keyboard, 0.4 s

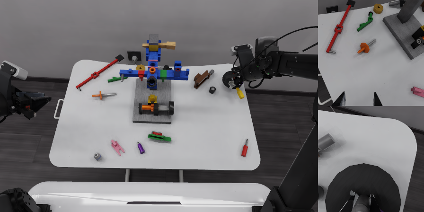R 311 631 479, -13 87 47, 97 0 25, 14. L -316 513 305, 53 60 59, 82 -21 -52, 30. Camera 700, 3 88 48, 100 -3 0

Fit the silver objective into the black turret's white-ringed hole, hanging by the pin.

R> x14
